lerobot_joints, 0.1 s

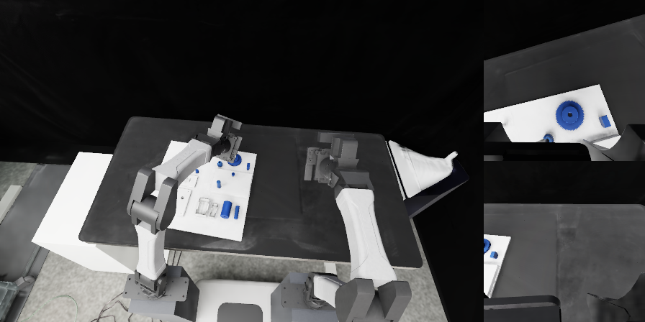R joints -1 72 70 -42 -1 0, 332 -250 206, 72 1 -69, 0 -100 -1, 72. L joints -22 114 91 -26 -1 0, 463 62 91, 61 -23 -76, -37 -93 -1, 52. Camera -118 -5 913, 56 1 -83, 5 -100 3
{"right_j1.pos": -0.6, "right_j2.pos": 72.4, "right_j3.pos": 70.0, "right_j4.pos": -41.7, "right_j5.pos": -0.9, "right_j6.pos": -0.3, "right_grip.pos": 97, "left_j1.pos": -22.4, "left_j2.pos": 113.7, "left_j3.pos": 90.6, "left_j4.pos": -26.3, "left_j5.pos": -0.8, "left_j6.pos": 0.1, "left_grip.pos": 70}

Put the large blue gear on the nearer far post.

{"right_j1.pos": -0.6, "right_j2.pos": 72.4, "right_j3.pos": 70.0, "right_j4.pos": -41.7, "right_j5.pos": -0.9, "right_j6.pos": -0.3, "right_grip.pos": 97, "left_j1.pos": -23.1, "left_j2.pos": 116.5, "left_j3.pos": 91.4, "left_j4.pos": -26.3, "left_j5.pos": 0.0, "left_j6.pos": 0.3, "left_grip.pos": 70}
